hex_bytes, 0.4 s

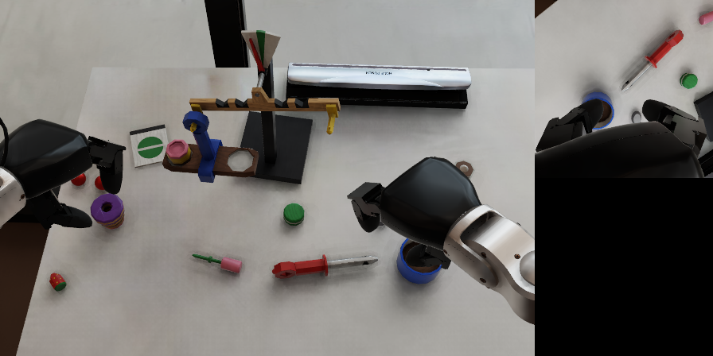R 113 619 278, -17 98 4, -78 -16 61, 43, tips -14 52 127, -16 103 124, -48 37 56. L -214 606 323, 36 91 -18, 59 -8 81, 33, tips 24 64 122, 26 105 128, 51 42 48. Camera 708, -3 87 50, 100 4 0

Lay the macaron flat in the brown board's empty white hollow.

8648BA89B7AD65766996B8008008008008008008008008008AC56E88F91287798B94F800800800800800800800800800
